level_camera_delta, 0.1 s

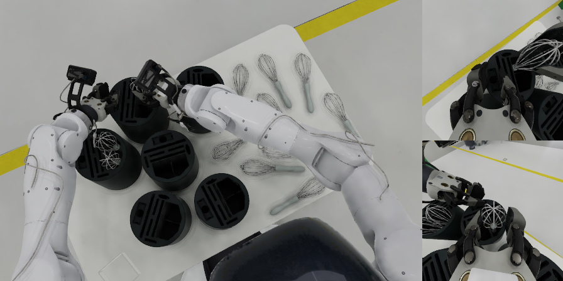R -191 955 360, -85 35 38, 43 7 90, 51. L -275 991 349, 33 61 72, 94 -21 -26, 21. Camera 1227, 0 98 21, 100 0 0

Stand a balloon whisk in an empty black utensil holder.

R499511497500499500459 L500504498499500500501
